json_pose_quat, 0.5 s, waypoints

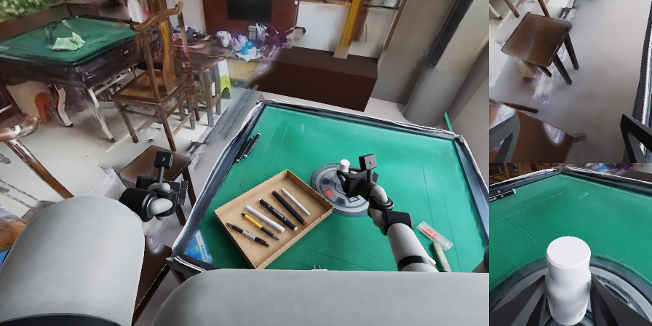R 619 -264 62, 90 34 -27, 35 -94 -1, 37. L 517 312 102, 74 15 -66, 1 -98 -20, 89. Base. Camera 59 57 677, 70 2 -72, 2 -100 -1
{"right": {"position": [0.619, -0.264, 0.062], "rotation": [0.110, -0.784, -0.140, -0.595], "gripper": 0.037}, "left": {"position": [0.517, 0.312, 0.102], "rotation": [0.095, -0.910, 0.035, -0.402], "gripper": 0.089}, "base": [0.000, 0.000, 0.000]}

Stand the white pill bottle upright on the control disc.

{"right": {"position": [0.620, -0.265, 0.064], "rotation": [0.110, -0.782, -0.139, -0.597], "gripper": 0.000}, "left": {"rotation": [0.095, -0.910, 0.034, -0.402]}}
